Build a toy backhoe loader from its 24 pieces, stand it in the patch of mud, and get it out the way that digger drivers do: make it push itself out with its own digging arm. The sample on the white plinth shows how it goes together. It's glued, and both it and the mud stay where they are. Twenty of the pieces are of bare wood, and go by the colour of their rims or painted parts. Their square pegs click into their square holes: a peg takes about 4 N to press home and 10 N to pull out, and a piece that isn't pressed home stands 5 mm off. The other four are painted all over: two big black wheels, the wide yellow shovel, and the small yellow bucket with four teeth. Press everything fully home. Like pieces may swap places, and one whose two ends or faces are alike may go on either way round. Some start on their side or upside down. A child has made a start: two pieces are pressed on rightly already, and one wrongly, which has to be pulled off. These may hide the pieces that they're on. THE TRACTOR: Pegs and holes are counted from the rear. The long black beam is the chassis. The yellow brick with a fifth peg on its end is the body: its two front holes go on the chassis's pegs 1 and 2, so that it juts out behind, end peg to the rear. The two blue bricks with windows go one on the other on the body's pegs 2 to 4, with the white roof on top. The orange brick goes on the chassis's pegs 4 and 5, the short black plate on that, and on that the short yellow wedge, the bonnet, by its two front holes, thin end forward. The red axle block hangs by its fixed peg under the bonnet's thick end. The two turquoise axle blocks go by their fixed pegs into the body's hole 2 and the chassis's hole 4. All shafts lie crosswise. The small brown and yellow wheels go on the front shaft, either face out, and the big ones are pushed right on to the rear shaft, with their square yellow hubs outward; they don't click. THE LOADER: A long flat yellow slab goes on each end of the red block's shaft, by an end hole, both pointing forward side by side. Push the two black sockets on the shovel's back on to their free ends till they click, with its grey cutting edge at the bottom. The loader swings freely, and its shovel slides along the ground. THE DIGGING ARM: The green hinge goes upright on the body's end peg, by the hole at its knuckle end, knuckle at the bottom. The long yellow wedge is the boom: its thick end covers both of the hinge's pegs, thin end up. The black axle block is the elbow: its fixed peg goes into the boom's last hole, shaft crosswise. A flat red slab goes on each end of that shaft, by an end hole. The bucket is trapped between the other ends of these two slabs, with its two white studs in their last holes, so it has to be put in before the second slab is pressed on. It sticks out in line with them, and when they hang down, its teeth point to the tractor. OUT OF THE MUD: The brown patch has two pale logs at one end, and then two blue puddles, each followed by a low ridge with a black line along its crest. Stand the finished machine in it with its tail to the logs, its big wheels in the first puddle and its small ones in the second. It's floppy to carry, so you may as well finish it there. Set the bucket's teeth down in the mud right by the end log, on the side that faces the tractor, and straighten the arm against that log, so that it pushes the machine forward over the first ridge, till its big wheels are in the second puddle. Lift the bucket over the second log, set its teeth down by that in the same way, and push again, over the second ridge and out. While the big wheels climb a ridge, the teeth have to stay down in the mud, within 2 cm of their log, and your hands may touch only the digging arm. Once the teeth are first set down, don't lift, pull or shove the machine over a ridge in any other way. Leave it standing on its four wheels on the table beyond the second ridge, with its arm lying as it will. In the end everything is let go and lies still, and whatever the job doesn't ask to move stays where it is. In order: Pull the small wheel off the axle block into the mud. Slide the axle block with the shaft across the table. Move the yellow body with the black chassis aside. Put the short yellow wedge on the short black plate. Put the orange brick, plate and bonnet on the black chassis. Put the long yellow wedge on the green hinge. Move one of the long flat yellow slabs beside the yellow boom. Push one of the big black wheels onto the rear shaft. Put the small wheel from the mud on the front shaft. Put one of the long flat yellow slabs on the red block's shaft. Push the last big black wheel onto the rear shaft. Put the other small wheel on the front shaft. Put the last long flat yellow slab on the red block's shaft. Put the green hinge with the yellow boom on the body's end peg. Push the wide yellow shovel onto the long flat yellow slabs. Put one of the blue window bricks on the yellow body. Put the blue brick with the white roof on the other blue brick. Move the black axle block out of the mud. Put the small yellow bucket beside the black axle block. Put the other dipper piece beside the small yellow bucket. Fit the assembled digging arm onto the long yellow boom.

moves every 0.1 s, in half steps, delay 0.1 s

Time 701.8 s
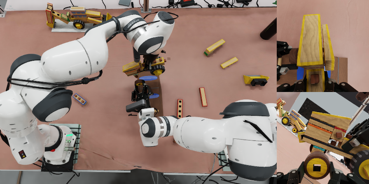C572 R496726338484505599581443516052e575626253 L504713353478597491490506599032e424618290

R482496518500498494490
R482496516500498494490
R484498516500500494490
R486498516500500494490
